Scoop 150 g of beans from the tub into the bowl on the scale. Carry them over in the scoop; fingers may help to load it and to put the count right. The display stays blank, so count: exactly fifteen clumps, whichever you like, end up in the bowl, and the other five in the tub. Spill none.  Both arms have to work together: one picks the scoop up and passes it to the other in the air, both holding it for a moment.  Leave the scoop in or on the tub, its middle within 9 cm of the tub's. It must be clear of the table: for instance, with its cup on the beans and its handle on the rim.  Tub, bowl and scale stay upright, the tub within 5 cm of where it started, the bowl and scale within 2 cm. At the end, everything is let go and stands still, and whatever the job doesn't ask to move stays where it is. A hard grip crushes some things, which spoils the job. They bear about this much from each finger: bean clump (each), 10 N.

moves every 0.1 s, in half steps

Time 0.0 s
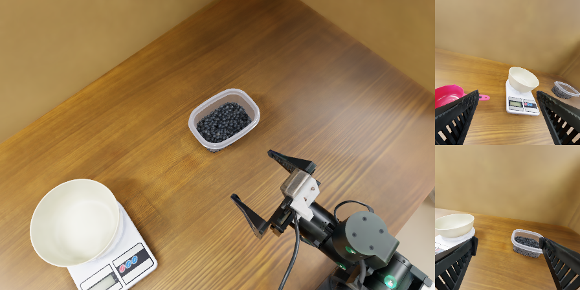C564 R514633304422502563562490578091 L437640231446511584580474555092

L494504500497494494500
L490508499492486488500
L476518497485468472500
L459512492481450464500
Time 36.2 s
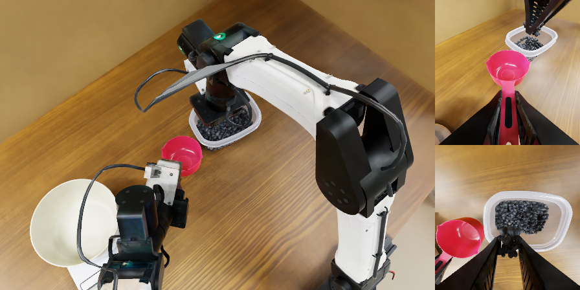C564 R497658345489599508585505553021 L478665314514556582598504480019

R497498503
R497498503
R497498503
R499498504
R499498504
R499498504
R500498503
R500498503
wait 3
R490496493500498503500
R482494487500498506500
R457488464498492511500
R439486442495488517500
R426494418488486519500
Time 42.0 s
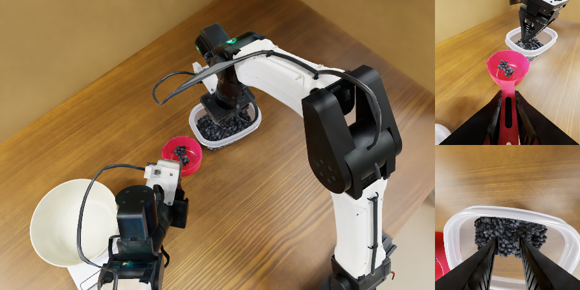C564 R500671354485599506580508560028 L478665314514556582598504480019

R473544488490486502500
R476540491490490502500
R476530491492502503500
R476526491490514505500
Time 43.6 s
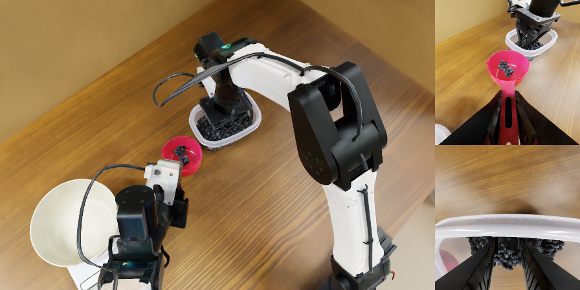C564 R499676354486599502588511546028 L478665314514556582598504480019

R481520488494496503500
R483520489494496503500
R481518488494496503500
R481520488494496503500
R481520488494498503500
R491522492500476497500
R498526496504454490500
R500526494500502492500
R498526493493558496500
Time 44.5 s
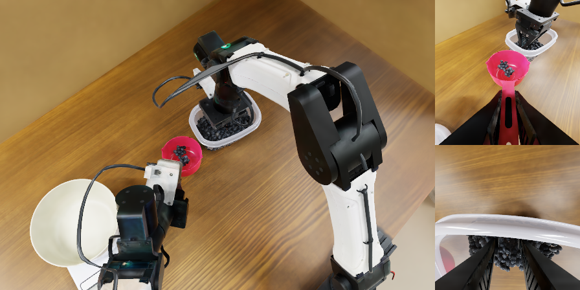C564 R499676354487599502585510552028 L478665314514556582598504480019

R484528482483562506500
R465526473478544515500
R466526475488480513500
R472526477498426509500
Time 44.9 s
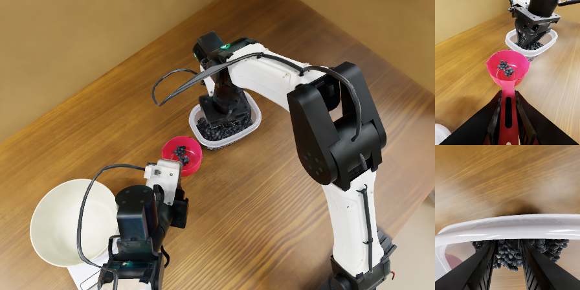C564 R498676354485599502591513540028 L478665314514556582598504480019

R482522484500450503500
R492520488496492499500
R494520486493512499500
R492520485493512499500
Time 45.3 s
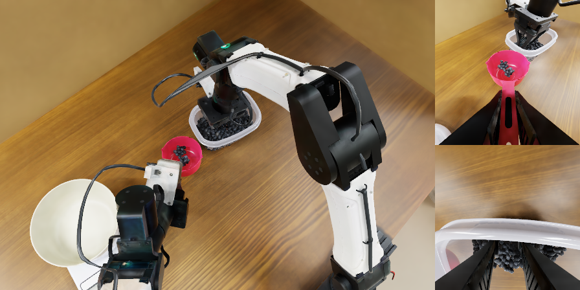C564 R498676354484599502586513550028 L478665314514556582598504480019

R492520485493508499500
R492520485493506499500
R492520485493504499500
R492520485493504499500
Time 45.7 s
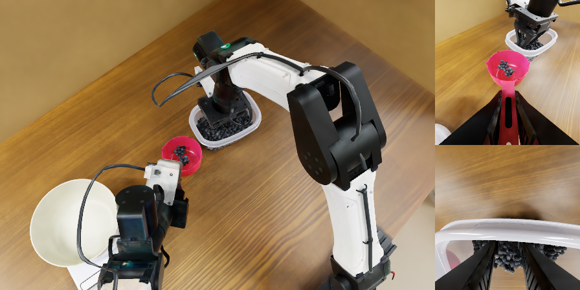C564 R498676354484599502586513549028 L478665314514556582598504480019

R492520485493502499500
R492520485494502497500
R492520485494502497500
R492520485493502499500
R492520485493502499500
R491520486494502497500
R492520485494502497500
R490524493493526502500
R484528499492550506500
R490528502492566503500
R499528504493574499500
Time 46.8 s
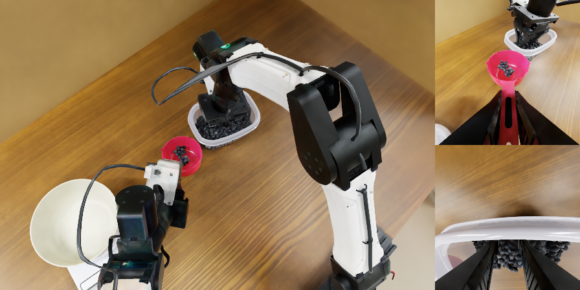C564 R497676355483599503593515535028 L478665314514556582598504480019

R508528494495524490500
R515528487499472483500
R515528478502428483500
R514528470499398483500
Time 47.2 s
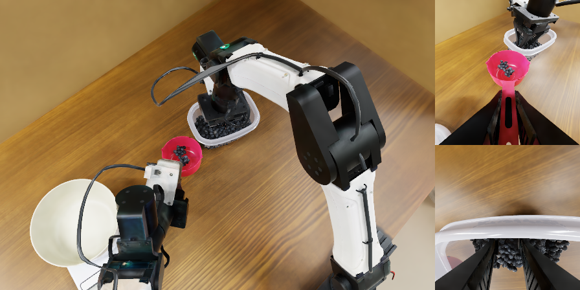C564 R497676355484599503591514540028 L478665314514556582598504480019

R501526466498398493500
R488526462494406500500
R480526474492464506500
R475526483488516510500
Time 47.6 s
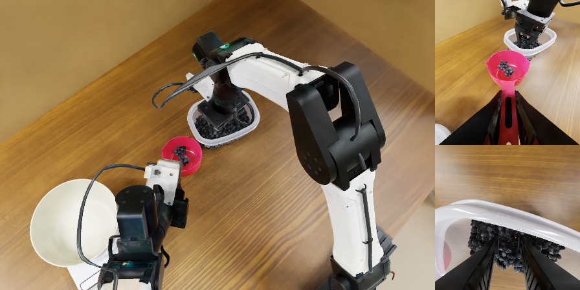C564 R498676353485599501572510569028 L478665314514556582598504480019

R485522487487544505500
R495520490489556501500
R497520489490542499500
R497520489493528499500
